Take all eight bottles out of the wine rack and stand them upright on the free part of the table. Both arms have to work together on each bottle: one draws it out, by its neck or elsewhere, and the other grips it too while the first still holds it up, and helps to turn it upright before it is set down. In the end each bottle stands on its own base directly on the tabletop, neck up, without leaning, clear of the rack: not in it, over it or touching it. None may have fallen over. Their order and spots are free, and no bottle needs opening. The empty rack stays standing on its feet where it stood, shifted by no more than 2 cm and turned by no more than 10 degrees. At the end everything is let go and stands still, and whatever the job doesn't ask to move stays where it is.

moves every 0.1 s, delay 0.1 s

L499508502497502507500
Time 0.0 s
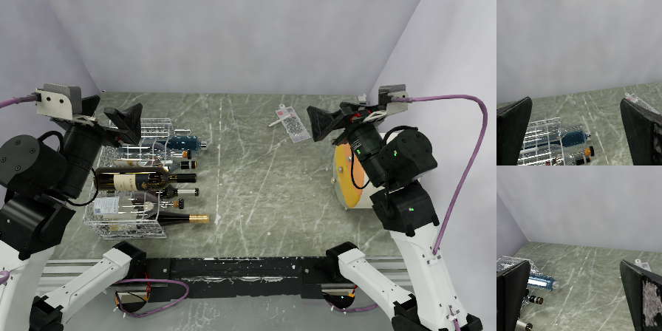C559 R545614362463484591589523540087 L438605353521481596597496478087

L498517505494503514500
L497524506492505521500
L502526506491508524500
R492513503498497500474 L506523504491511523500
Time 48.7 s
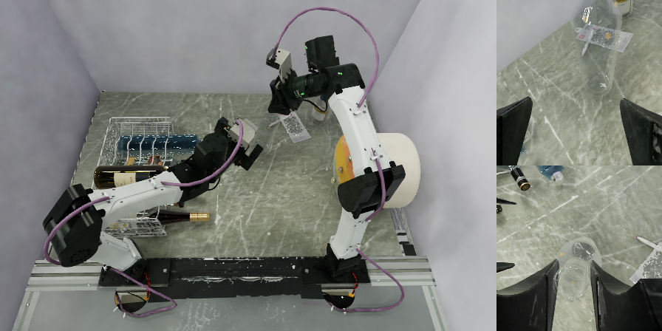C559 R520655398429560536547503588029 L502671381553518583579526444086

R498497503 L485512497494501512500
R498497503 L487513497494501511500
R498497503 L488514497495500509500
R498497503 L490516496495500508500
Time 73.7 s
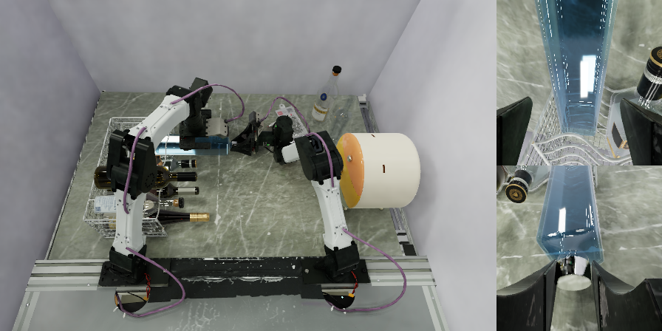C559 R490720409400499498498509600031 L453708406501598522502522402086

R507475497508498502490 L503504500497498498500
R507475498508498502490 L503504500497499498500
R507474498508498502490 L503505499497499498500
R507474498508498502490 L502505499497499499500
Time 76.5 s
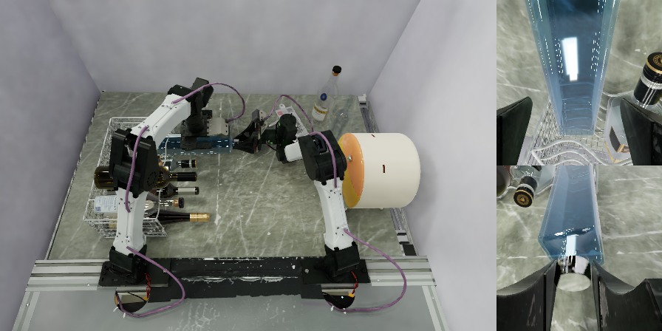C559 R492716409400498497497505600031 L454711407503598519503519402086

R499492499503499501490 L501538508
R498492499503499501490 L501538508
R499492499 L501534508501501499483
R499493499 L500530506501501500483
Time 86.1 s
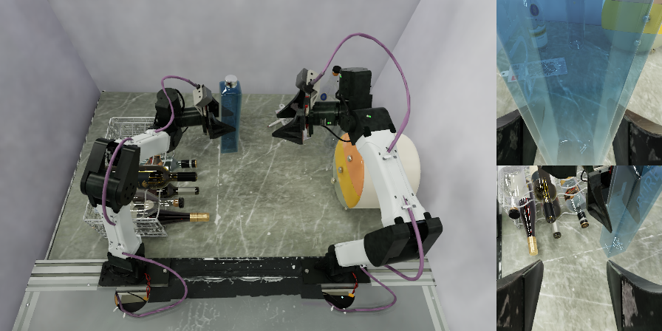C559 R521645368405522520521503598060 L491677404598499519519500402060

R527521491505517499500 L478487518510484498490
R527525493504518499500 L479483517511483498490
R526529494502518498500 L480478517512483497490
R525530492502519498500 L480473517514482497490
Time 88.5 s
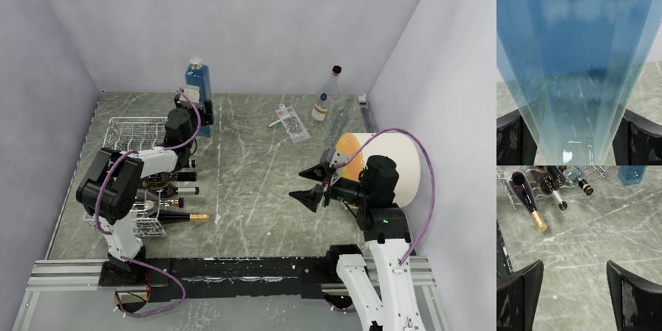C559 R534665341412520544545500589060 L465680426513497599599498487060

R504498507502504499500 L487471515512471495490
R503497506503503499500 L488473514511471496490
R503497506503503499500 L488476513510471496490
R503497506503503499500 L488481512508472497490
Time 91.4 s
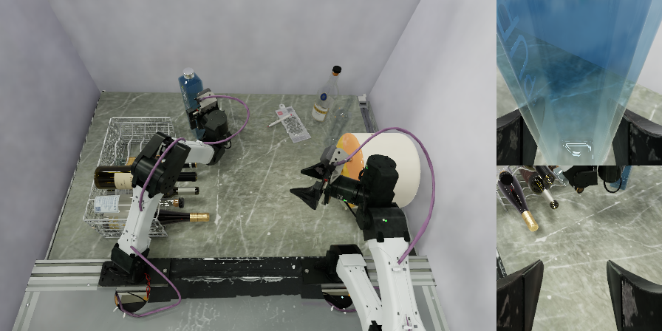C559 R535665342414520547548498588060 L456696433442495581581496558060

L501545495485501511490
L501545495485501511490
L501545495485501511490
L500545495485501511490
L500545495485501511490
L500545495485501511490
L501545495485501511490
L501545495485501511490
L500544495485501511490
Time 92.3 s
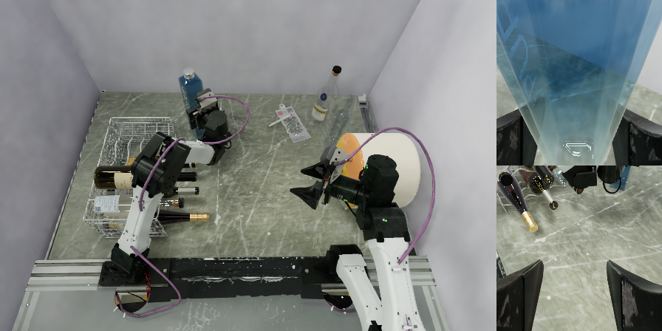C559 R535665342414519547548498588060 L456695433442495581581496558060

L500544495485501511490
L500544495485501511490
L500544495485500510490
L500500500500500500490
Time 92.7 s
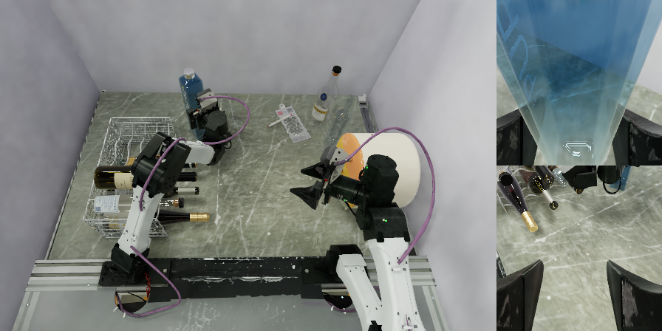C559 R535665342414519547548498588060 L456695433442494581581496558060

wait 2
L502502500
L502502500499501501528
L502501500499500500528
L501500500499500500527
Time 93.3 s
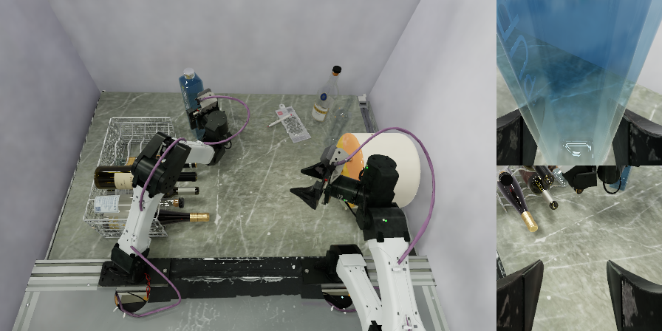C559 R535665342414519547548498588060 L456695433442494581581495558072

L502501499
L508500490497501502500
L515499480497501503500
L520493470496501504500
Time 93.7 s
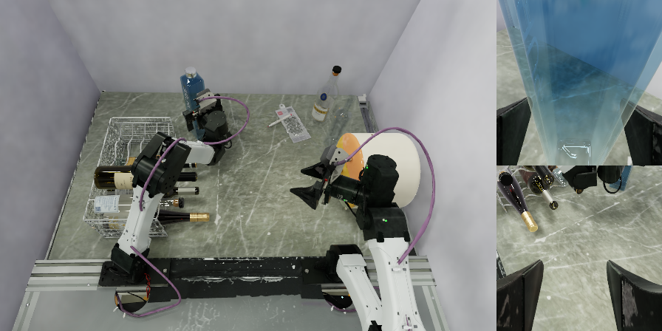C559 R535665342414519547548498588060 L457694433441494581581492558086

L522489461495501505500
L520486458493501506500
L510492469493500507500
L504493474488503513500
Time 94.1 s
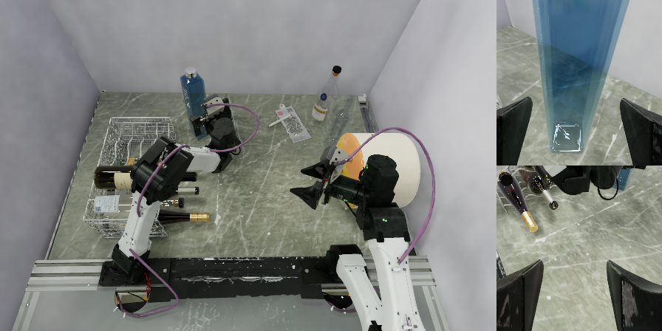C559 R535665342414519547548498588060 L465688423444493582582489555086

L502496475483507519500
L500495472478510525500
L503489470476514527500
L505488469475517529500
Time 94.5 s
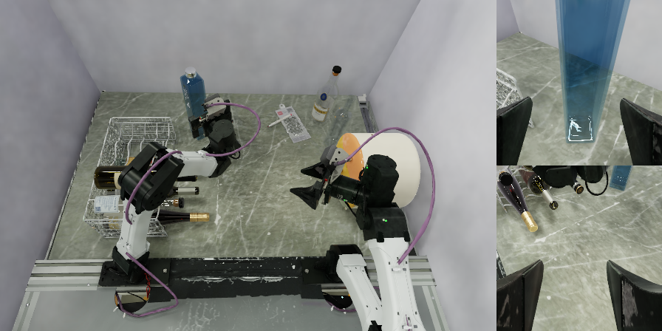C559 R535665342414519547548498588060 L465679414448494585586500552086

L504494469473518531500
L500500468471518533500
L498505467470519534500
L495507464470519534500
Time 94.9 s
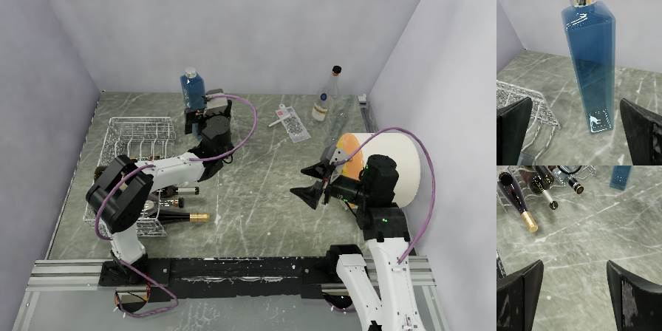C559 R535665342414519547548498588060 L465668405462499592590521538086

L492509461470519534500
R487507499497498502500 L489512459471519534500
R474514498493496504500 L487515458471518534500
R475514499494497504500 L490523468474514530500
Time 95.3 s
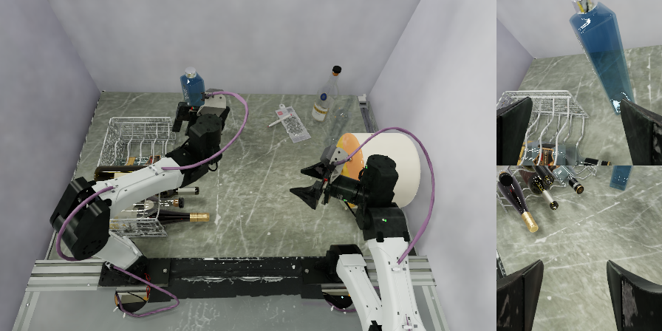C559 R532667342412520544545502589060 L462659393476507597589541519086

R472512502493498504500 L489525469475513529500
R471508508494501505500 L488525469476513529500
R469510509494501506500 L488521469478513527500
R464513508492499506500 L484513465479513525500
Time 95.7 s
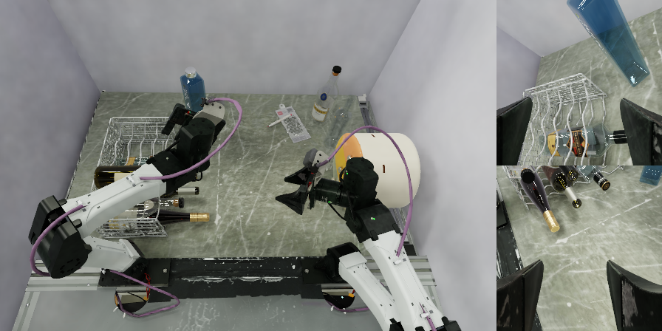C559 R521673339408522533536513592060 L459659385485518597582557502086

R464510510492500508500 L482511464479513525500
R466505510494500508500 L484512467480512525500
R462505507493499509500 L482510464480513525500
R461503507493499510500 L479509461479514526500
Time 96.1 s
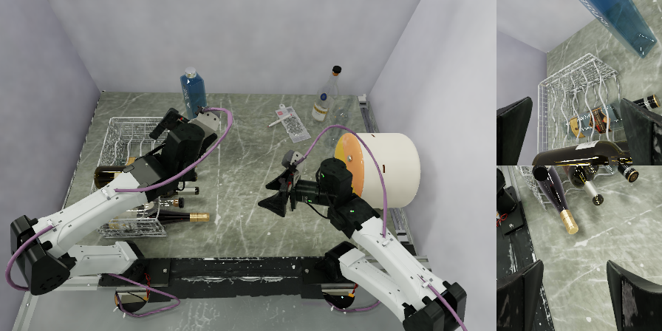C559 R511681339406523526532526591060 L454657375491527596574567488086

R467498506495499510500 L480511465481513524500
R466498506495498511500 L478510463481513524500
R464498505494498511500 L476512461480514525500
R468493503497497511500 L480514467481512524500
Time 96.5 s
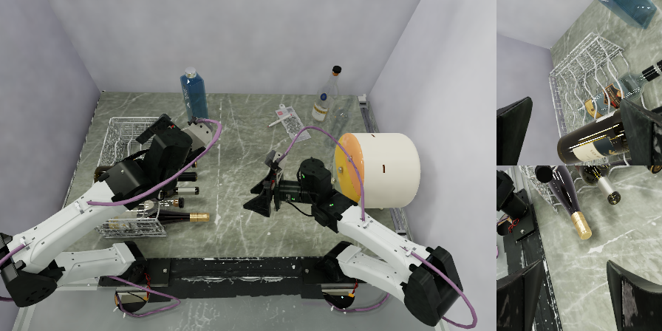C559 R501687340404522519527539588060 L448655365497537593562573473086

R465495502495496511500 L476513465480513525500
R464495503493496512500 L473514463479514526500
R470493501495496511500 L477515469481512524500
R466494499493494512500 L474515467481514525500
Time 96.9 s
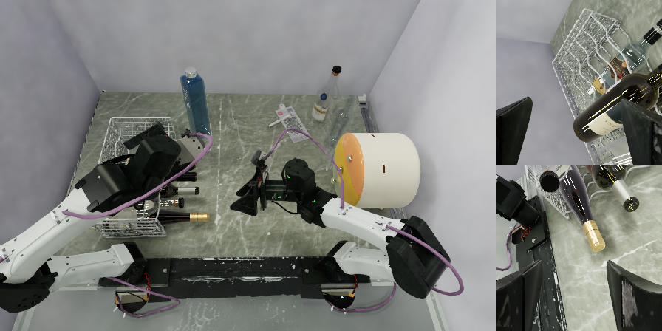C559 R493691340403520513522549585060 L443654358501546589551576460086

R463489498493493515500 L472516466480515526500
R457489497490490516500 L469517466478517528500
R456488497489490516500 L470516468478516528500
R463476499493491517500 L475516475480514525500
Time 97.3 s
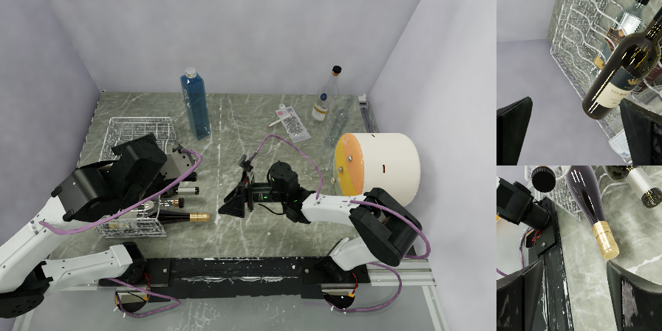C559 R482700339402517503514565575060 L435655348505558582532577444086

R467467499498494517500 L479516482482512523500
R472466499501495515500 L483517488484510520500
R474471498502496512500 L485514490486509518500
R477476499502497510500 L488511491488508515500
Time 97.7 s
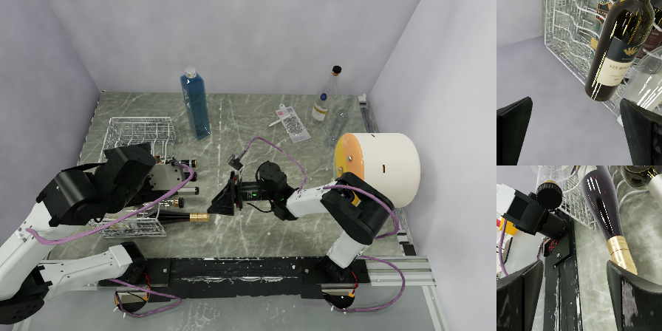C559 R475698339400508498505570571060 L431657345503565576520574436086

R480481500502498508500 L490510492489507513500
R482482500503499507500 L491509493490507512500
R482482501503499507500 L491509493490506512500
R482482501503500507500 L491508493491506512500
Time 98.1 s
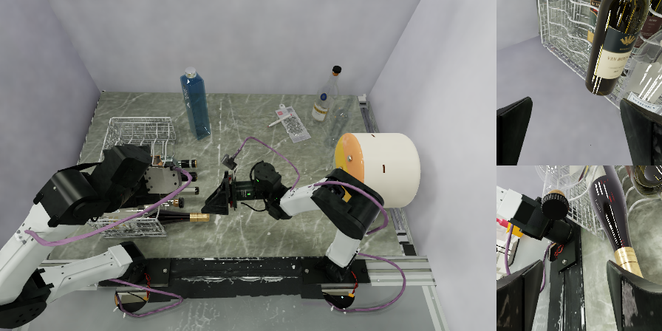C559 R471697339400506495501572570060 L429658344502568573513572432086

R482483502502500507500 L491508493491506511500
R486484502503500506500 L492508493491505510500
R489483503503501506500 L493508494492504509500
R491482503504502505500 L495507494492503508500
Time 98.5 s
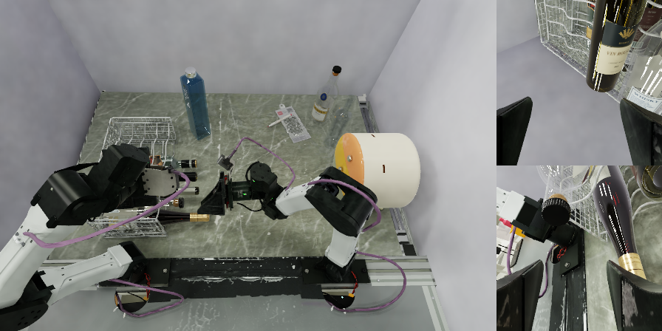C559 R469698338400504494499573569060 L428658343502570572508571430086

R491482503504502505500 L496507495493503508500
R491483503504501505500 L496507495493502508500
R492483503504501505500 L496508495493502508500
R492483503504501505500 L496508495493502508500
R492484503504502505500 L496507496493502508500
R492484503504502505500 L496507496493502508500
R492484503504502505500 L496507496493502508500
R492484503504501505500 L496507496493502508500
R492484503504501505500 L496507496493502508500
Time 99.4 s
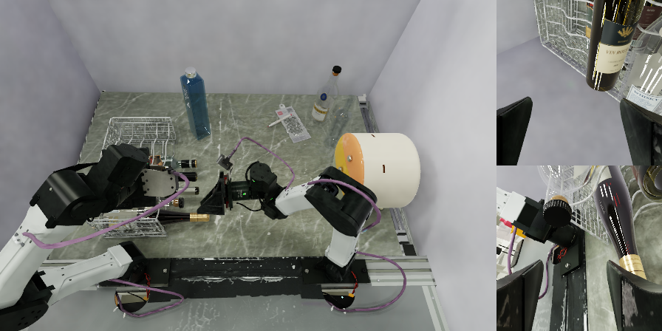C559 R468697338400504493498572569060 L428658343502571571507571430086

R493485503504501505500 L497507496494502507500
R494487502503501504500 L497507497494502506500
R495489502503501503500 L497506497495502506500
R495490502502501503500 L498506497495502506500
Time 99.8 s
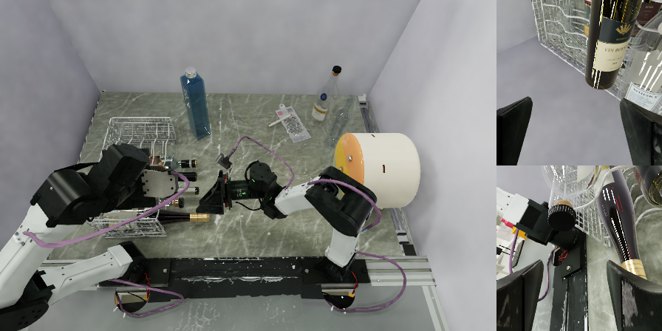C559 R468696338400502493497572570060 L427658343501571570506570429086

R495490502502501503500 L497506497495501505500
R495490502502501503500 L497506497495501505500
R495489502502501503500 L497506497495501506500
R495490502503501503500 L497506497495502506500
R495490502503501503500 L497506497495502506500
R496491502502501503500 L498506497495502506500
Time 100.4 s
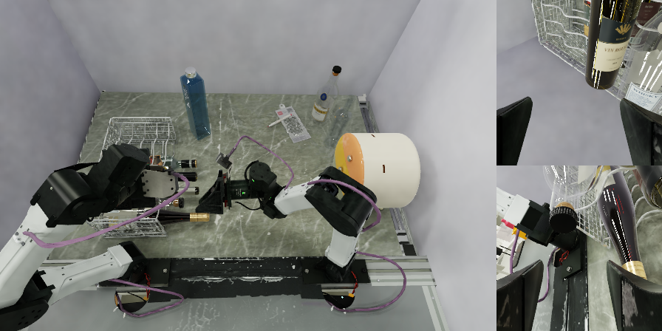C559 R467695338400502493497571570060 L427658343501571570506570429086

R496492502502501502500 L498506497495501505500
R496492502502501502500 L497506497495501505500
R496492502502501502500 L497506497495501505500
R496493502502501502500 L498506497495501505500
R497493501 L498506497495501505500
R497493501 L497506497495501505500
R497493501 L497506497495501505500
R497493502 L498506497495501505500
R497493502 L498506497495502505500
R497493501 L498506497495501505500
R497493501 L497506497495501505500
R497493502 L497506497495501505500
R497493501 L497506497495501505500
R487490501502502502500 L498506497495501505500
R478487501502503503500 L498506497495501505500
R464488501502503503500 L498505498495501505500
R456495502500503501500 L498505498496501504500
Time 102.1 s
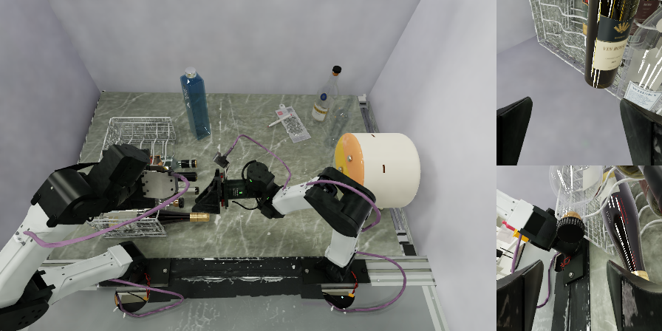C559 R462692337400498493494569572060 L427659342500572569505569428086

R464502504499504499500 L499504499496501504500
R467504504498504498500 L499504499497501504500
R470503504499504498500 L498504498497501504500
R473501505499503499500 L498504498497501504500
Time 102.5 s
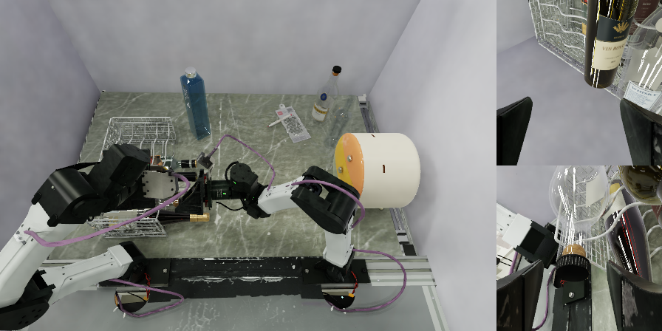C559 R452692337400498494494569572060 L427659342500572569505569428086

R479502504499503499500 L498504499497501504500
R488503503499503498460 L498504499497501504500
R493502503499503499460 L498504499497501504500
R495500503499502499460 L498504498497501504500
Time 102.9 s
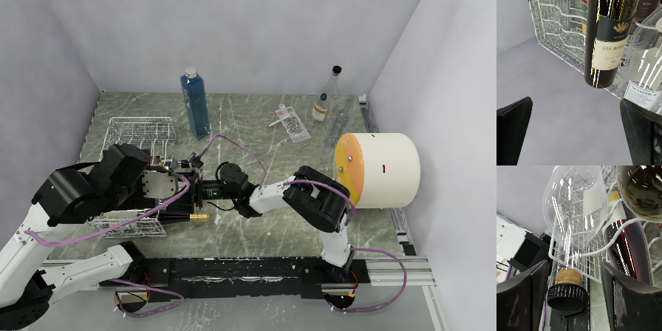C559 R447693338400499495495570572030 L427659342500572569504569428086

R497499503500502499470 L498504498497501503500
R497499502500502499470 L499504499497501503500
R497499503500502499470 L499504499497501503500
R506500503 L499504499497500503500
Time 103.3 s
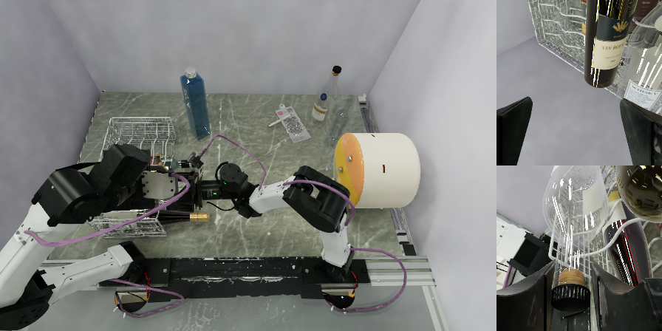C559 R447693338400499495495570572030 L427659342500573569503569427086

R515501503 L499504499497500503500
R530501502 L507509493496500502500
R543502500 L516515488495500501500
R552499501500502498490 L525522482494500501500
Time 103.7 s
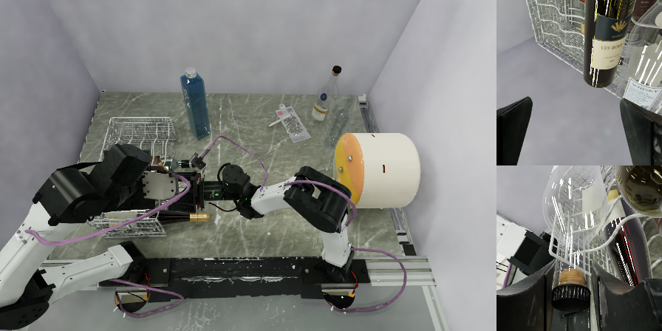C559 R452693337400498496496570572030 L430660341503574567501567426086

R553497501500503498490 L525527480493497501500
R549495501501504499490 L522533480492493501500
R544493501501505499490 L518536481492491501500
R536492501502505500490 L515535483493491501500
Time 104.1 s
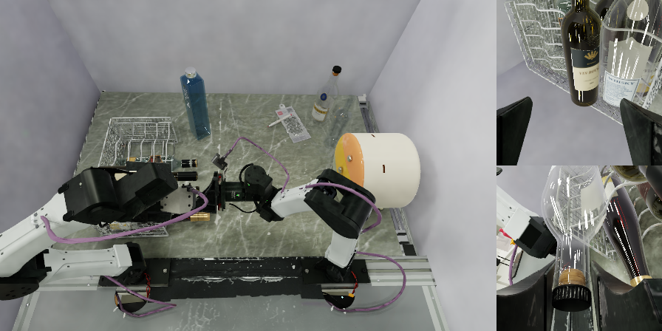C559 R465693337400500499499571570030 L440666336508578562498562422086

R525492502503505501490 L508525488496492501500
R519489502503504501490 L505524491497493501500
R513486503503503501490 L503523494498494501500
R510483502504503502490 L503525496498496501500
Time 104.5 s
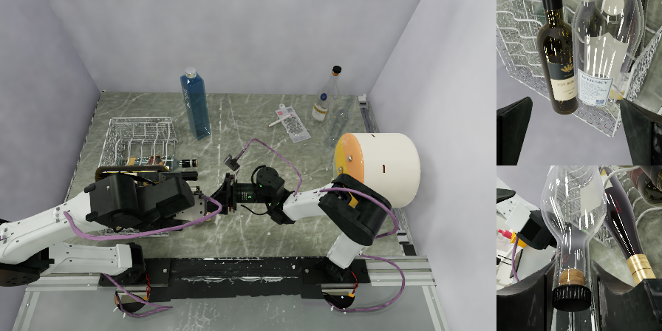C559 R472693337400502502503572569030 L444673332505582558503557418086

R510483503504503502490 L504523497498497501500
R510482503505503503490 L504520497498498501500
R509482504505503504490 L504517497498498501500
R509482504505503504490 L504517496497499501500
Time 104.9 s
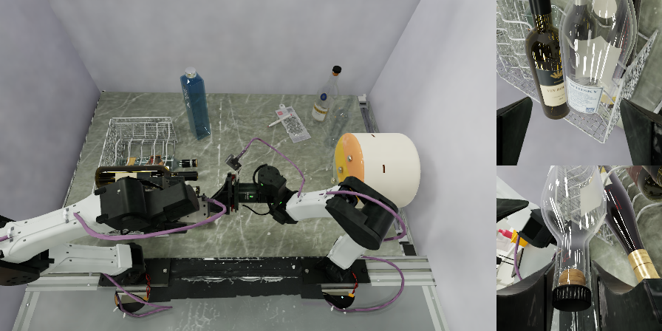C559 R473692336400504502505573568030 L446678332505582557505557418086

R508481504505503504490 L503517496497499502500
R508480505505503505490 L503518496497499502500
R508480505506503505490 L502517496497499502500
R507481505506503505490 L501514496498499502500
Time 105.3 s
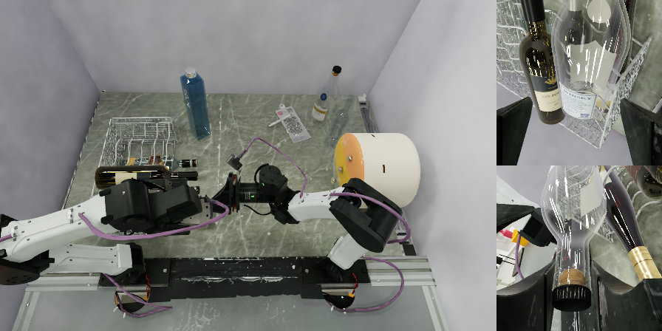C559 R474692336400505502505573568030 L447680332506583556506555417086

R506481505506503505490 L499511497498499502500
R505481505506503505490 L498509497498499503500
R505481505506502506490 L497509497498499503500
R505481505506502506490 L497509497498500504500
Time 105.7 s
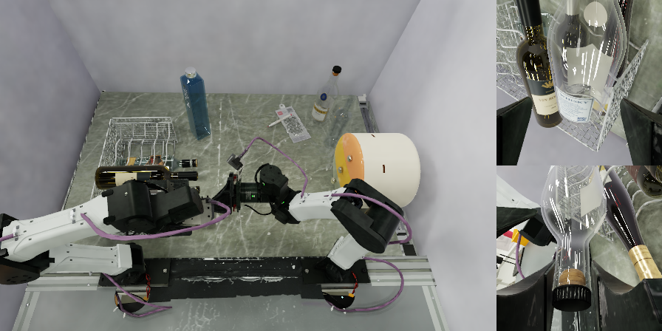C559 R474692336400505502506574568030 L448681331506583555506555417086

R505481505506502506490 L497509497499500503500
R505481505506503506490 L497509497499499503500
R505481505506503506490 L496509498499499503500
R505481505506503506490 L496508498499499504500
R505481505506503506490 L496508498499499504500
R505481505506503506490 L496508498499499504500
R505481504506503506490 L496508498499499504500
R505481504506502506490 L496508498499499504500
R505481504506502506490 L491514495498500506500
R505481504506502506490 L486519493498501508500
R505481505506503506490 L487531502498501508500
R505481505506503506490 L490538513498500506500
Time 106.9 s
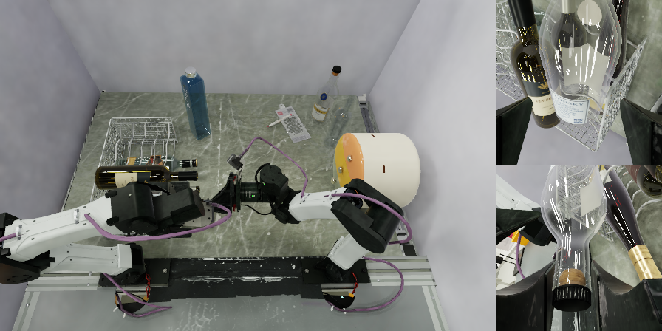C559 R474692336400505502506574568030 L447684331504584554504554416086

R504482505506503505490 L494531515499500503500
R502481504506502506490 L499528517
R502481504506502506490 L504527516500504501500
R502482504506502506490 L502526513500503501500
